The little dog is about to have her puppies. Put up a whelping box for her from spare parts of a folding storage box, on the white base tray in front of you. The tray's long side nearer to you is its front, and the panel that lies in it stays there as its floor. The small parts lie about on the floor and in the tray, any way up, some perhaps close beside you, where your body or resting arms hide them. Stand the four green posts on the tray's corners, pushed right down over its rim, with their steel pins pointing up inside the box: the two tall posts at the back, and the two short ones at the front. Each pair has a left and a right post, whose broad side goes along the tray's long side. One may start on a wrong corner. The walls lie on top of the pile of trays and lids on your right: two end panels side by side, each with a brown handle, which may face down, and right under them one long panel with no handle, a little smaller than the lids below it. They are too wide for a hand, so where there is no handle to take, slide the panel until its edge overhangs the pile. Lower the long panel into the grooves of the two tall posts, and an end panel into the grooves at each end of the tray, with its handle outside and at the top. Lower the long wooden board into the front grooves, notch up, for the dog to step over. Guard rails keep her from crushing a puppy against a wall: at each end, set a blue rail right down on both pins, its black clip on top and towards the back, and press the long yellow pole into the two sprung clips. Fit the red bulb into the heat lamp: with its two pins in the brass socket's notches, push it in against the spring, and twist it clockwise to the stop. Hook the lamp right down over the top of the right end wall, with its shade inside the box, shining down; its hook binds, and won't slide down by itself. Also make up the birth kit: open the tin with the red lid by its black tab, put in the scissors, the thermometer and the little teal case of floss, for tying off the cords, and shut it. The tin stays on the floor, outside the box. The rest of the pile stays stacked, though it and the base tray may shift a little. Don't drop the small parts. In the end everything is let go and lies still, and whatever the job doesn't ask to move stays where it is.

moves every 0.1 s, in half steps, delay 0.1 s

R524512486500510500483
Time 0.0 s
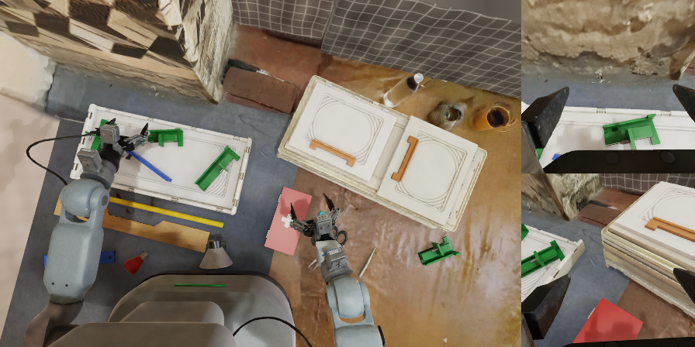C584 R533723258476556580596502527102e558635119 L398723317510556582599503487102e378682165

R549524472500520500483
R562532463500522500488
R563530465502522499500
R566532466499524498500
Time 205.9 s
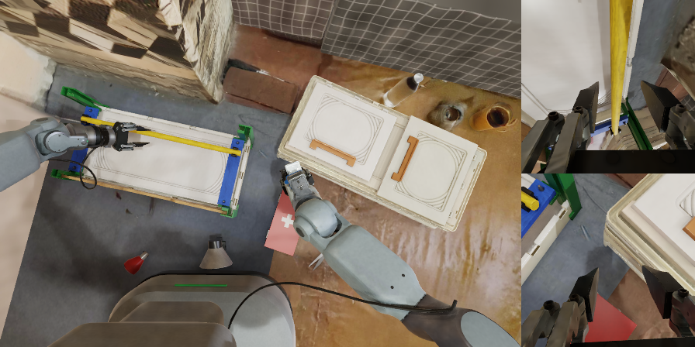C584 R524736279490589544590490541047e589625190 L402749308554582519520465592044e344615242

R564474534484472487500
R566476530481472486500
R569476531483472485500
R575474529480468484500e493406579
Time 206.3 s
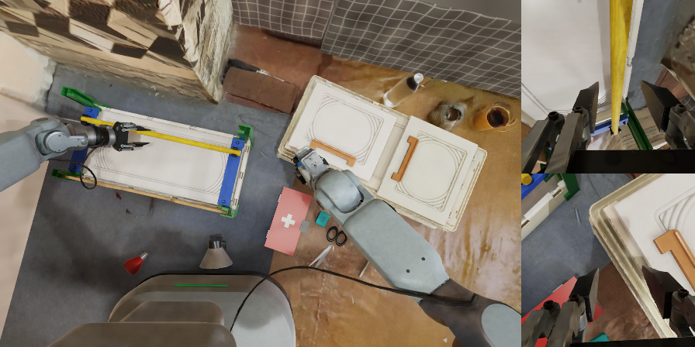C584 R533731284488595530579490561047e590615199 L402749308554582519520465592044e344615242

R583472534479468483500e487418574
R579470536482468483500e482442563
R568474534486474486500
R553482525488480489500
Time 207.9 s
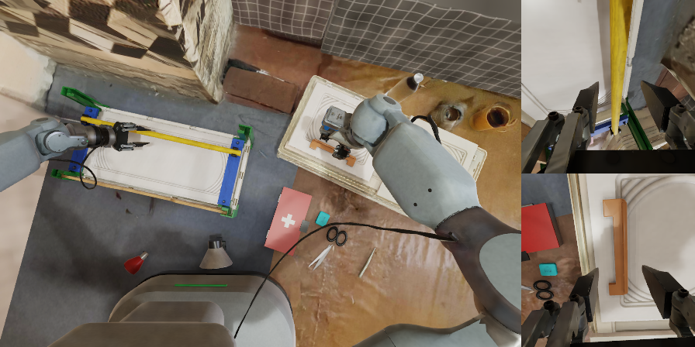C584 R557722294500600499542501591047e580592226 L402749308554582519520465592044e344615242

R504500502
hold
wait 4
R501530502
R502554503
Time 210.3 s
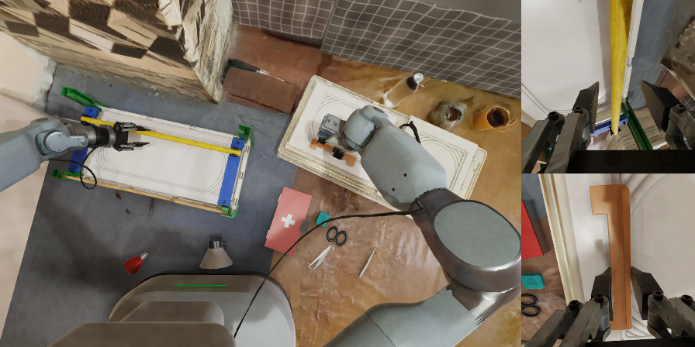C584 R558741295499600500543501590020e574600234 L402749308554582519520465592044e344615242

R499500498500498500481
R499500498500498500481
hold
hold
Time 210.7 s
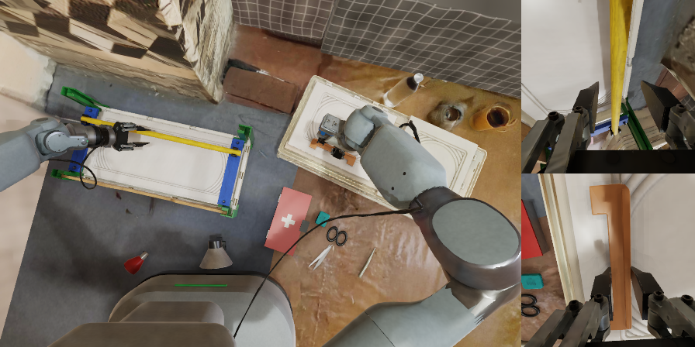C584 R558741295499600500542500591020e574599235 L402749308554582519520465592044e344615242

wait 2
R499480498
R500460500
R502450503
R501450504
R501470502
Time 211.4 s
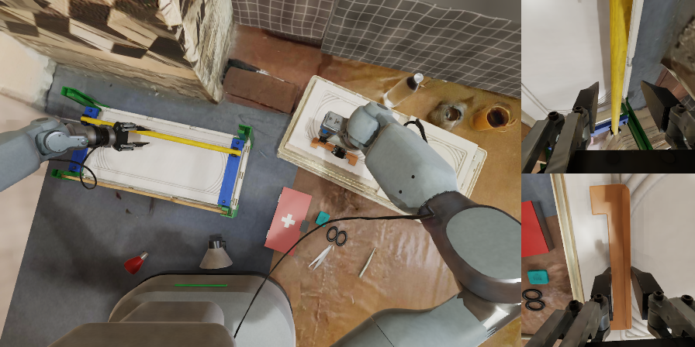C584 R558733295499600500542501591020e576595233 L402749308554582519520465592044e344615242

R499490503
hold
hold
R503498501
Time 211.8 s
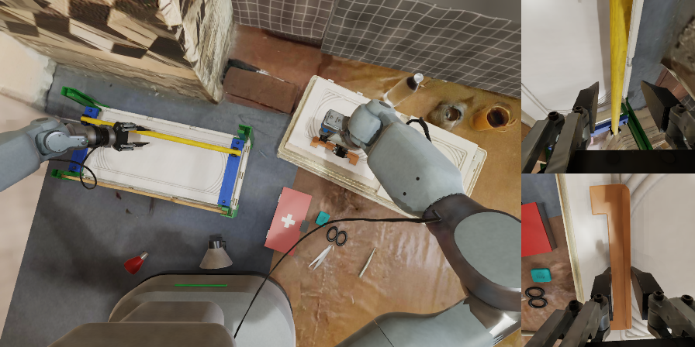C584 R558731295499600500542501591020e576593232 L402749308554582519520465592044e344614242

R504498502
R504500502
R501500502
R466476485489506509490 L512458489503504501500
R432454466479512519490 L526416478504508502500
R413440467478512524490 L538390477504510499500
R410440469478512524490 L543390471503510501500
R411442468478512524490 L540394471504510502500
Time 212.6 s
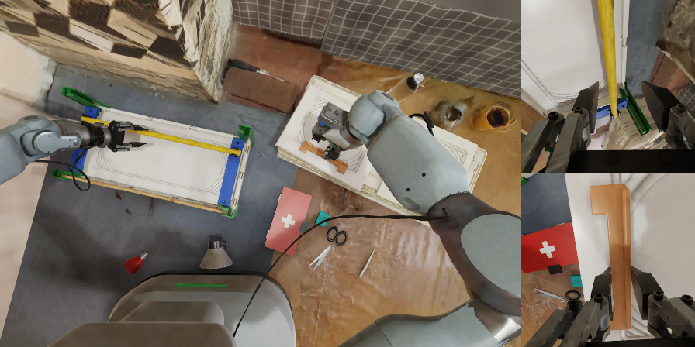C584 R545722287485598485548520585020e576591232 L406734305554582519524464590044e338603238

R410442466478512524490 L542394469506512501500
R412442465477512523490 L541396468506512501500e485428474
R411442464477510523490e487478513 L541396468504512502500e489428476
R411442464478510524490e486476512 L543398467504512502500
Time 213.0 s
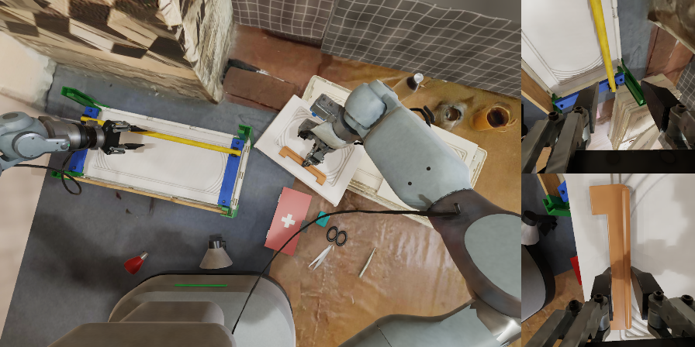C584 R527710280467590471551543575020e575589232 L413713299553583517532462587044e333589232

R417444459478510522490 L544398468506512501500
R418446456476512521490 L546400464506512501500
R412442458475512524490 L547400466507512503500
R413442460476512526490e491486508 L550402464507514503500e501446476
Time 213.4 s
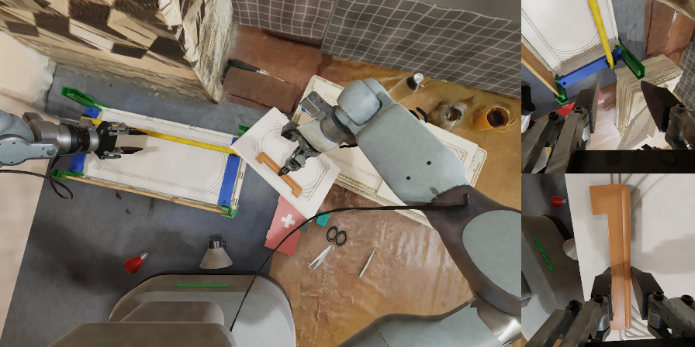C584 R510699271450577461549563561020e574586234 L421693292552584515540460583044e331579226

R413442457476512526490e484476513 L554402462507516503500e504446478
R419444455477510523490 L553408457508516504500
R417444455477510523490 L558412457508516504500
R414442454475512524490e483482514 L563418451508518504500
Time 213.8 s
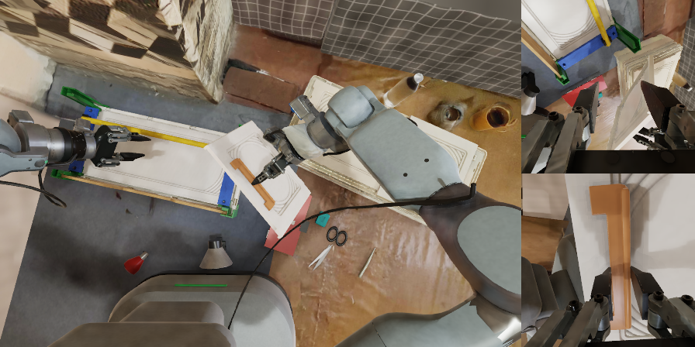C584 R492686264433559455541580545020e572584235 L432674284551585514549458576044e332569221

R416444453474510522490e482482517 L568422450511520505500
R453470469486504512490 L561442452509520506500
R486494486 L557458455508518504500
Re477474516 L552468458507514503500
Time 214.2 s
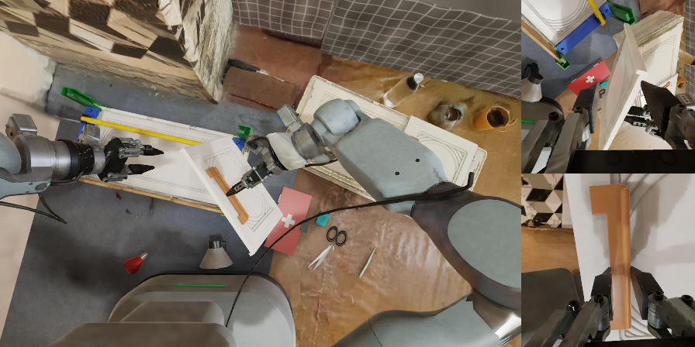C584 R479678257424545453533589532020e570581237 L444660275550586512560456567044e336561221

Re470466523 L555478456508516504500
L557490455508518504500
L553496457505516504500
R497496499e470472520 L534498472504510502500
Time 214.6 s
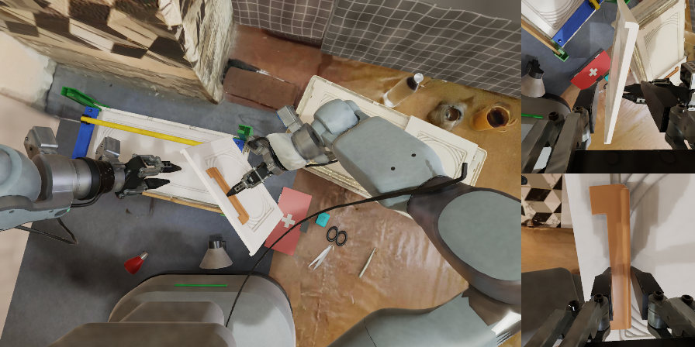C584 R480678257424545453533589532020e566578240 L455657266548587511568455557044e341555225

Re457462526 L528504477504508502500
L526510478504508502500
L526512478502508503500
Re463472520 L520510484501506502500
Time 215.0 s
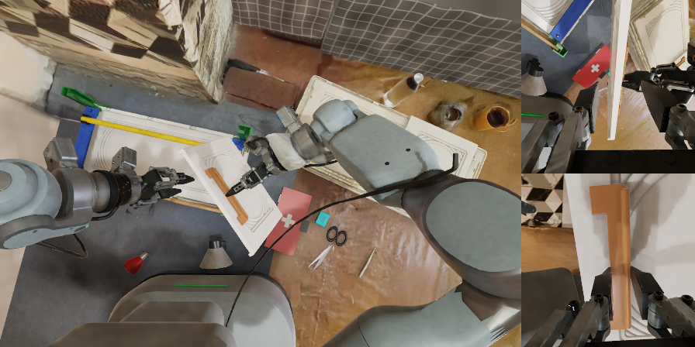C584 R479678257424545452533589531020e562575242 L461658261547588510572455552044e347553228

Re456468524 L517506486503504501500
L512506489503504501500
L512506489
L513504491500504500500
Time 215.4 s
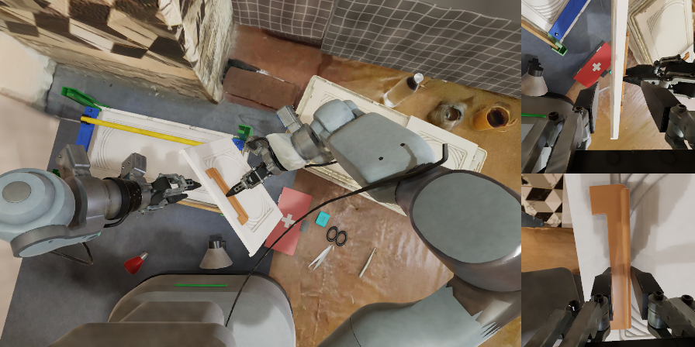C584 R479678257424545452533589531020e558572244 L464659259547588510574455549044e350552231

Re466480518 L512504489
Re465480519 L512504492501504502500
R503502498 L507504496
hold
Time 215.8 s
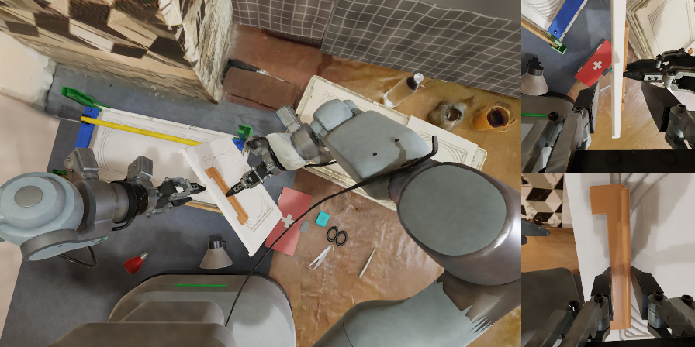C584 R479678257424545453533589531020e555569246 L466660257546588509576455547044e352551233

hold
hold
hold
hold
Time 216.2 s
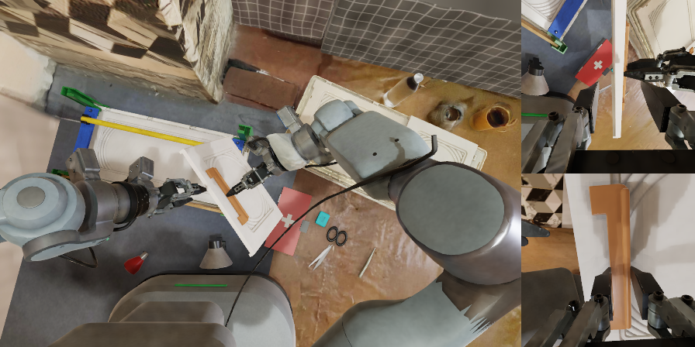C584 R479678257424545453533589531020e555569246 L466660257546588509576455547044e353551233

hold
hold
hold
L514522503502498499500
L525540505
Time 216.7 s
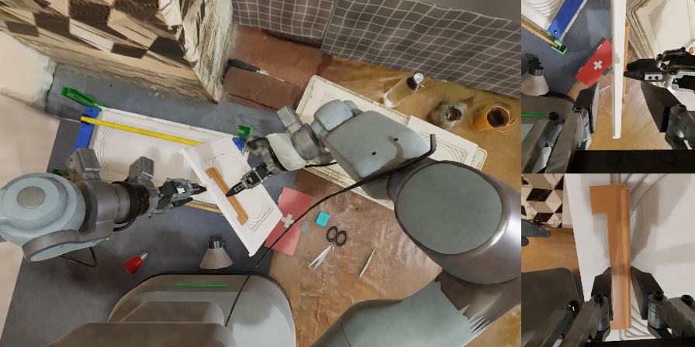C584 R479678257424545453533589531020e554569246 L467661257546588510576454547044e353552234

L519540497
L516532502
L514528503
L510526501498498501500
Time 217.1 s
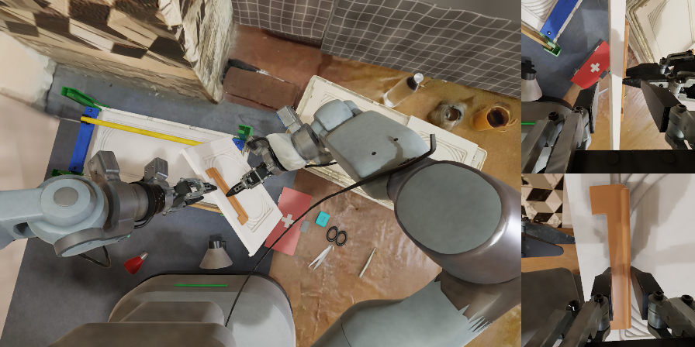C584 R479678257424545453533589531020e554569246 L471668258547588511575454547044e358554240

L508522502
L504514499
L503510501
L504512502
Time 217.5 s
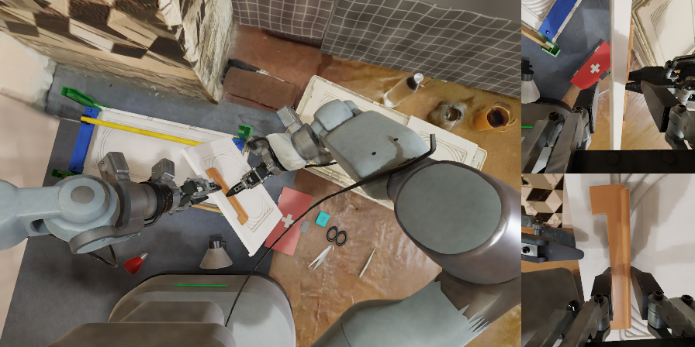C584 R479678257424545453533589531020e554569246 L473671258546588511575454548044e361556243

L506514501
L506516501
L506514501
L502510499500500500460
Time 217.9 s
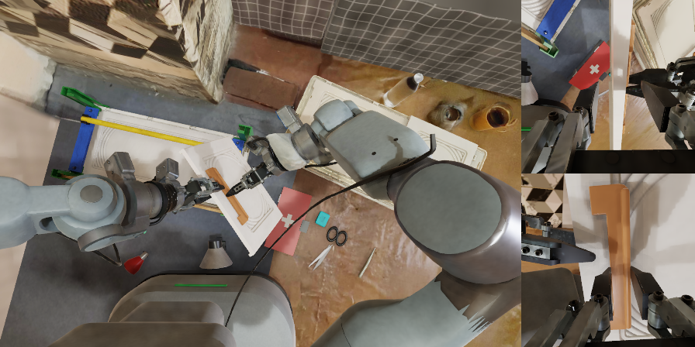C584 R479678257424545453533589531020e554569246 L474674259546588511575454548044e363557245

L500504500500500500460e506492498
L497502499500500500469e506490498
L499500498500500500488
L500498500500500500490
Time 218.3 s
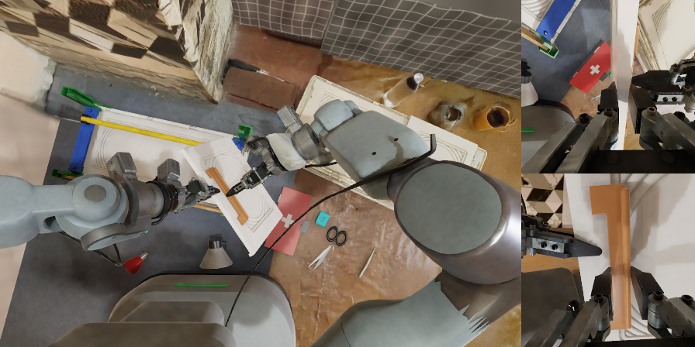C584 R479678257424545453533589531020e554569246 L474675259547588511575454548011e364556245

L500500500500500500490
L500500500500500500490
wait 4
R500502500500500500524
R500502500500500500524
R500500500500500500520
R501500502500500500506
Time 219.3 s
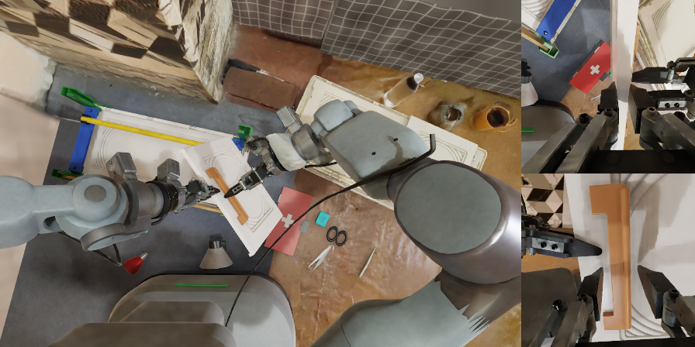C584 R479678257424544453533589531040e554569246 L474675259546588511575454548011e364556245

hold
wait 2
R523488516
R546474529
R548476535
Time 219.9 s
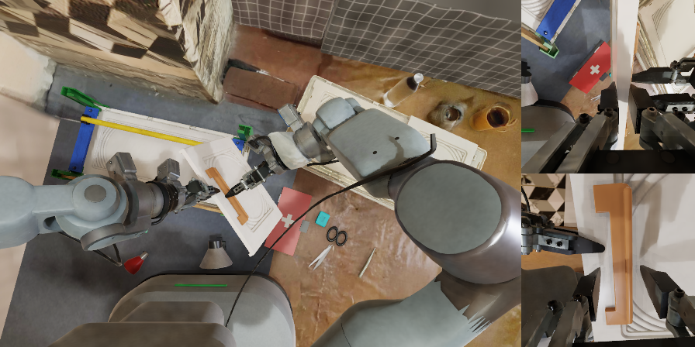C584 R482676258424544452532590531043e554569246 L474675259546588511575454548011e364556245

R532482537504504499540
R518484538508504502540
R511492527507502500540 L472500509496488498490
R505498511504500499528 L443500519493474497490
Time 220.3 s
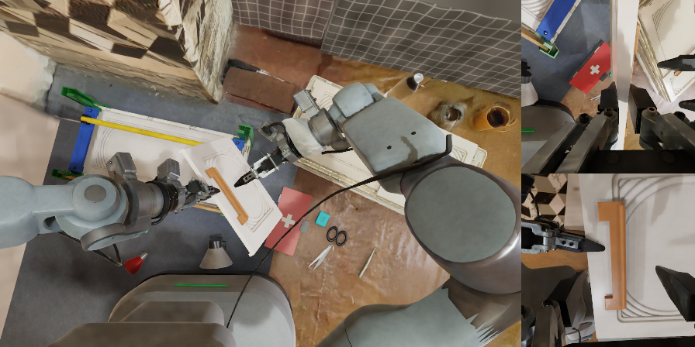C584 R487672265423545454532589533079e555567245 L474675259547588511574454549011e363556244

R501498502500500500517 L443502516494476499490
R501498502500500500507e489494505 L446502510494478499490
Re489492505 L437504513493474497490
L445504515493478497490
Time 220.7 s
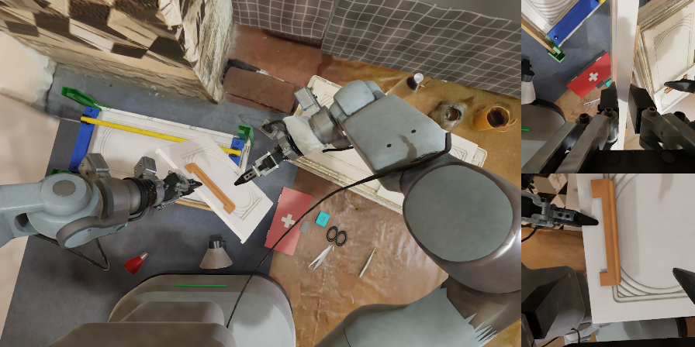C584 R487672265423545455532588534101e555567245 L462675263546588516563456563011e353558238

L446502512493476497490
L436502516493472497490
L446502512494478499490
L446502512493478497490
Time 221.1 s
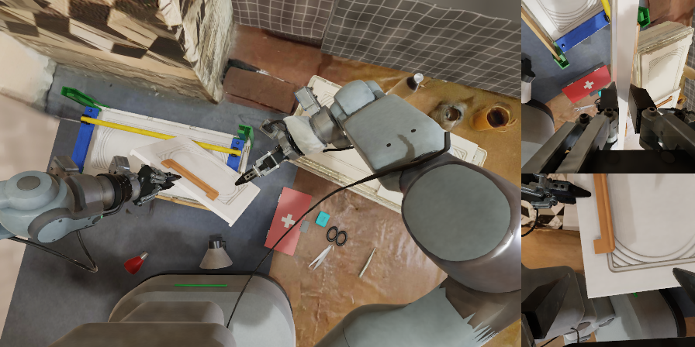C584 R487672265423545455532588534101e554567245 L450675267544587520550458576011e342561230

L438502515493474497490
L445504515494476499490
L448502513493478497490
L438502515491474497490
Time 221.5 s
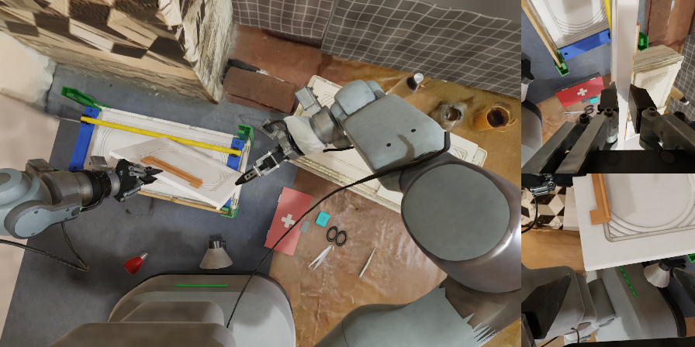C584 R488672265423545455532588534101e554566245 L439675270542588524535460585011e334564222

L443502516493476497490
L444500521496476498490
L436502519493472497490
L446502517493476497490
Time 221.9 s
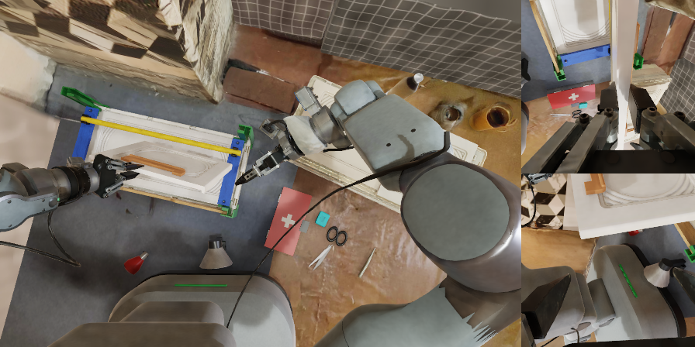C584 R487672265423545455532588534101e554566245 L427676274539588527518464592011e327568213

R472508509508502502500 L449502517494478499490
R445516518517504503500 L443502519494476499490
R434512513518500505500 L443502519493476497490
R433512511518500505500 L445500518495476496490
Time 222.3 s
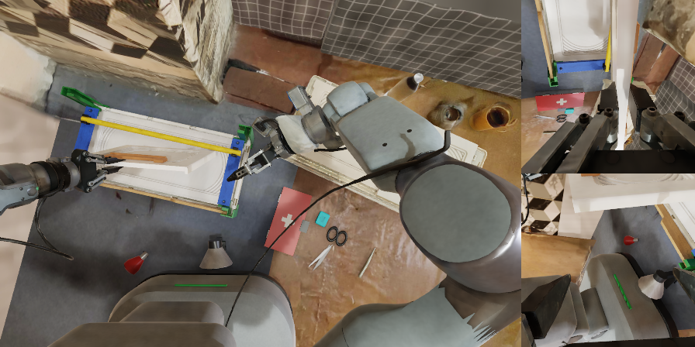C584 R481674269422548460532586541101e554566246 L415676277535589529502468595011e322572205

R430516513518502505500 L443500519496474498490
R427516510516502506500 L443502519493474497490
R455510501509500503500 L466500511496486498490
R455510501509500503500 L465500512497486499490
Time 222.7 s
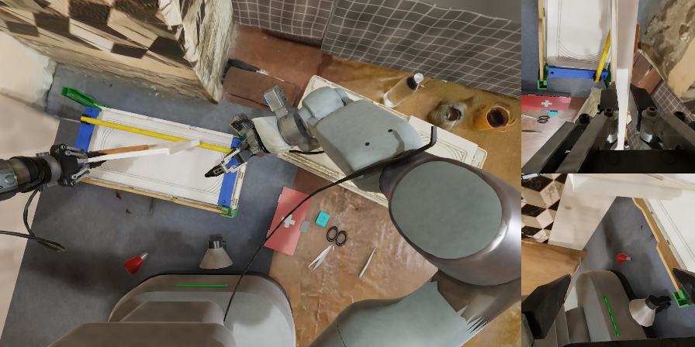C584 R468677273420550468530581551101e552568247 L405676280532589531486472595011e319577198

R441516513517502503500e504522507 L454502514494480499490e496502479
R427516510518500505500e504526509 L443502519493476497490e494502477
R455508504511500505500 L461500514497484499490
R455508504511502505500 L463500513496484498490
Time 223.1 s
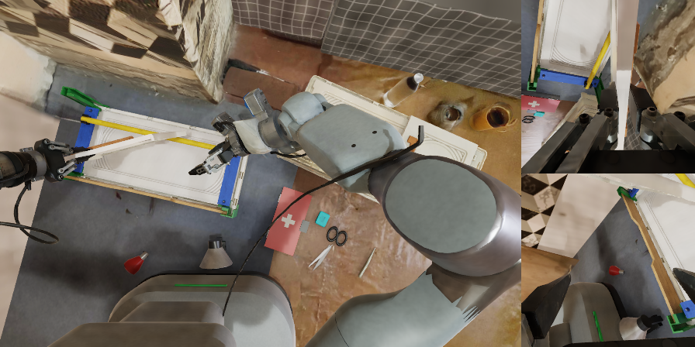C584 R458680276418552474529575559101e552571249 L396677283529590532473475593011e318578194

R440516514515502504500 L454500514495480496490
R426516508516500506500 L441502520496476498490
R455510504509500503500 L465500512496484498490e503486493
R456510503509502503500e500522507 L465500512496484498490e505478497
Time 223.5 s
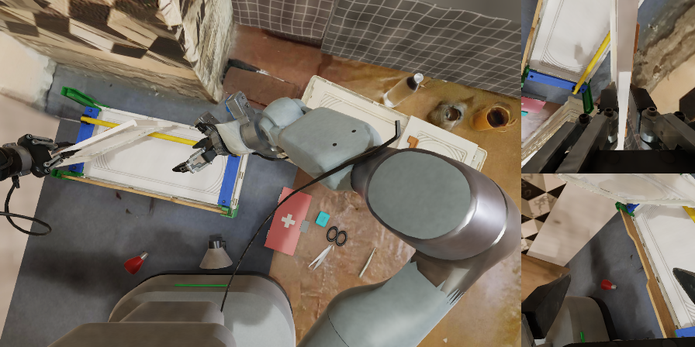C584 R447683279416552481528569566101e549574252 L387677286526591533460479589011e317581191

R441516513517504503500e496530512 L448500516494480499490
R427514510519502507500 L438502520494476499490
R453508502511500505500 L465502512497484499490
R456510503509500503500 L465500512496484498490e506476501
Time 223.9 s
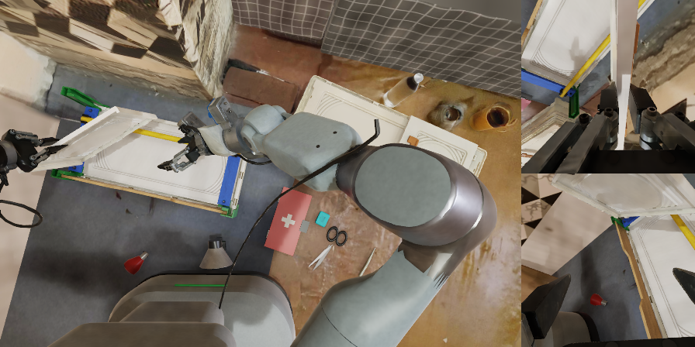C584 R436685282415551489528562573101e546578254 L378677289522592533448482584011e317579190

R442516515517502503500 L455502511493480497490e509468503
R427516513518500505500 L434500520496476501490
R457510507509500503500e491530511 L462502511497486499490
R458512509511502502500e494534509 L463500513496486498490e511468509
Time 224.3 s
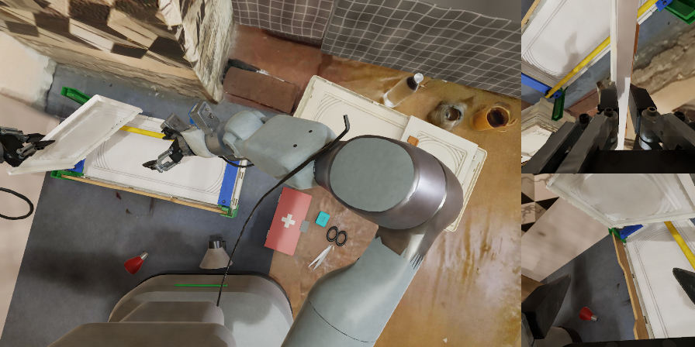C584 R425688284413550495527555579101e541582258 L369677291519593533437485577011e318575190

R444514521517504503500 L454502514495480496490e516456513
R428514515519502507500 L434502520496474501490
R456510510512502504500 L459502511496484501490
R459514511511502502500 L462502511497486499490e516466516
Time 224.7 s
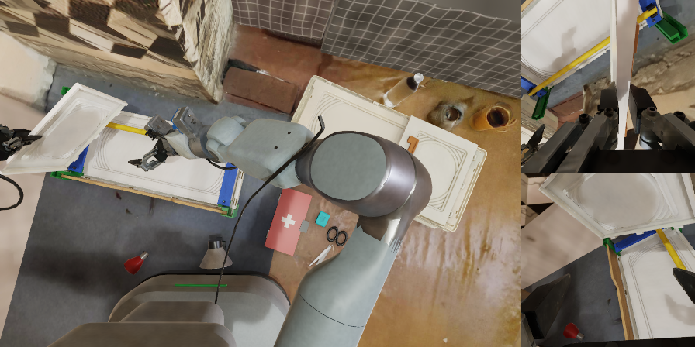C584 R414691288412548502527547584101e536589261 L360678294516593532427489568011e320570191

R443514519517504503500 L454500514496480498490e520456523
R428516515518502505500e470552513 L435502517493476500490
R458510509509500503500e492544506 L460502512496486501490
R458510513509504503500 L460502512497484499490e519470521
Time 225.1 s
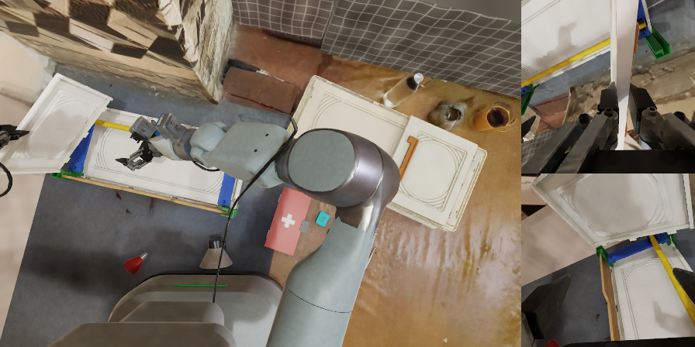C584 R404694291411545508527538588101e530595264 L352678297513594531419492558011e323564195

R444514521518504505500 L454500514495478496490e524462529
R427516513519502507500 L433502516493476500490
R459512511511502502500e488548501 L458504509496486501490
R458510513511502502500e493554497 L462502511497486499490e517482525
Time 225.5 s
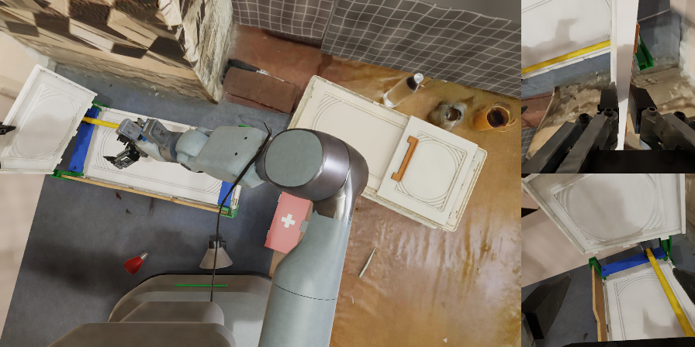C584 R393697293410542514528529592101e523602265 L343678299510595530412495546011e326560199

R449510524515506504500 L457502514496480498490e522476533
R440512518515504504500 L444502513494480502490
R456510513512502504500e478548496 L458504509494486499490
R481506511506502501500e504542492 L466502511496486498490
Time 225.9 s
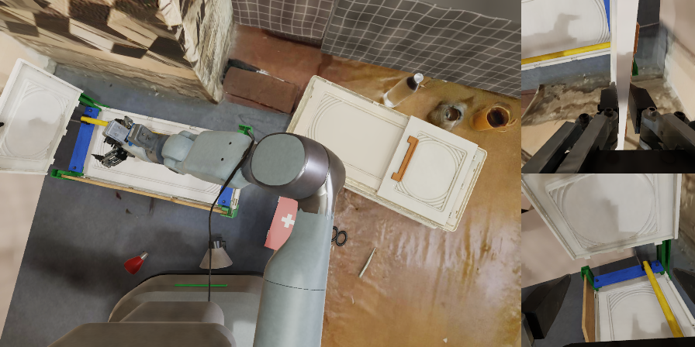C584 R383699296410538520529520594101e518610265 L334679302508596528407497535011e329557204

R497502507 L469500511497486499490e517488525
R503498508 L471500510497490499490e521482527
R501500504 L473500506497492499490
Re516522492 L476504504498492501490
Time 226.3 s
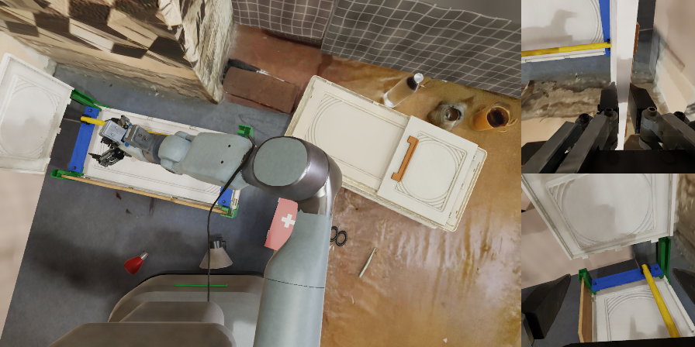C584 R381699297410537521529519594101e519615264 L329678304507596526404499528011e331556208

Re519526492 L483502504498492501490
L486500504497494499490
L487498506499494498490e514492517
L486500507499494498490e515490519
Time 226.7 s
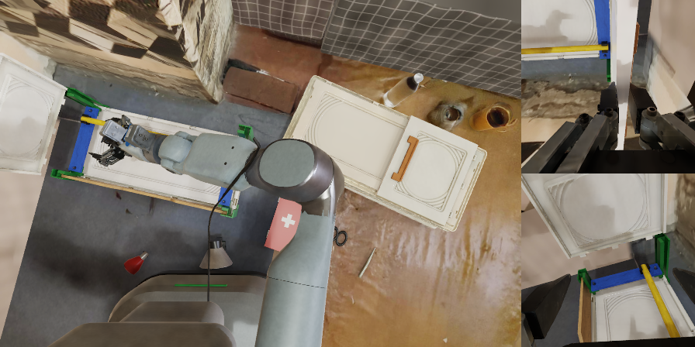C584 R382699298410537521530519593101e521618264 L326679305506597525403500522011e332556210

Re514522493 L488502501
Re514522493 L494502499
hold
hold
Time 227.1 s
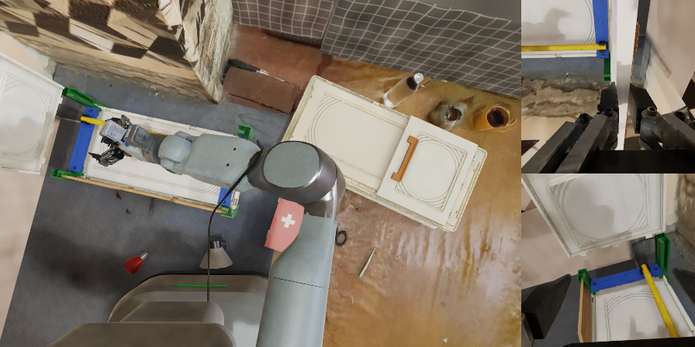C584 R381699297410537521530519594101e522619263 L324679305505597525402500521011e333555212

hold
L498514497
L495526496
L495528496
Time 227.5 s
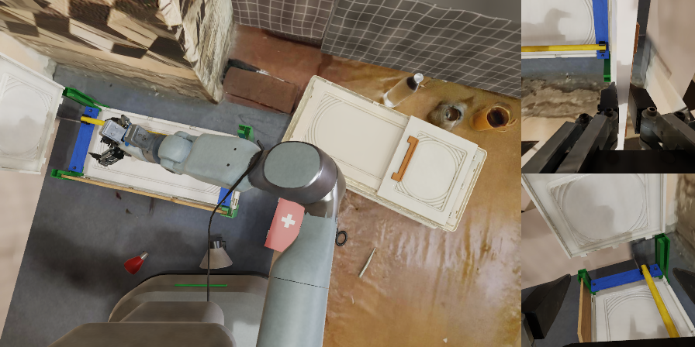C584 R381699298410537521530519594101e522620263 L324680305505597525402500521011e333555212

L497518499
L501508502
L501506502
L500508500
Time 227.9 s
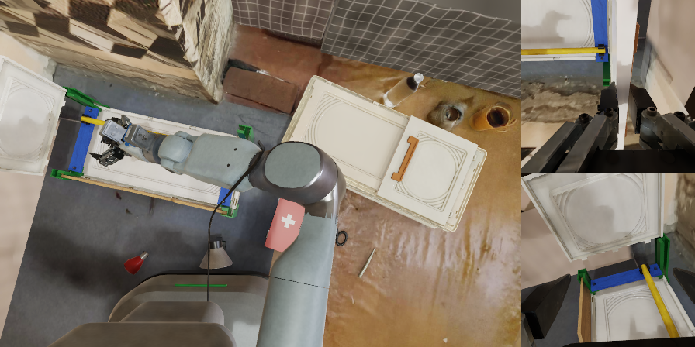C584 R381699298410537521530519594101e522620263 L323684305505597525402500521011e333557213

L500510500
L500508500
L500510500
L500514500
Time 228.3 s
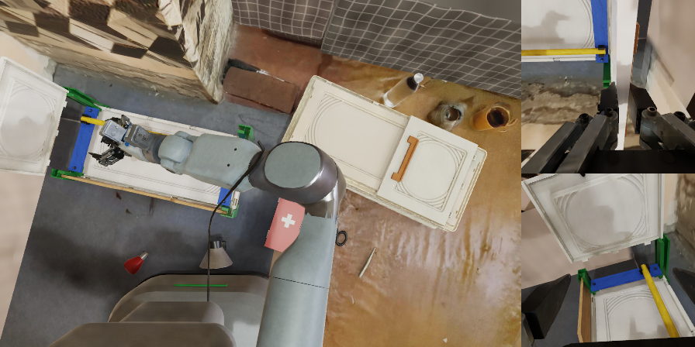C584 R381699298410537521530519594101e522620263 L323685305505597525402500521011e333558214

L500516500e503506512
L501512502
L500506500
hold
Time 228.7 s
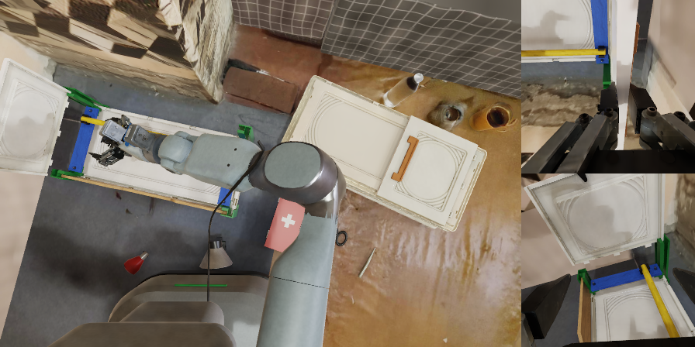C584 R381699298410537521530519594101e522620263 L323688305505597525402500521011e333559215

hold
hold
L501514502
L499526503
L501534502
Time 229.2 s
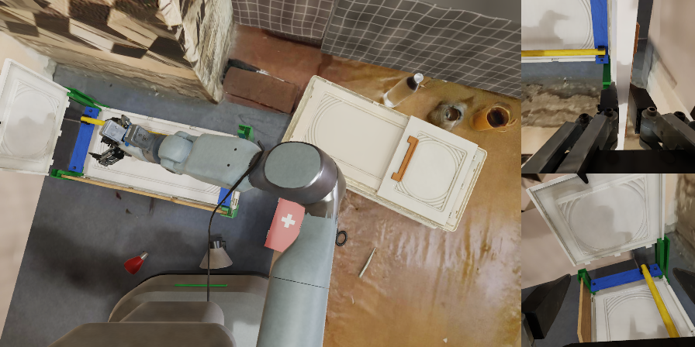C584 R381699298410537521530519594101e522620263 L323689305505597525402500521011e333560216

L501534502
L501534502
L499532503
L499522503
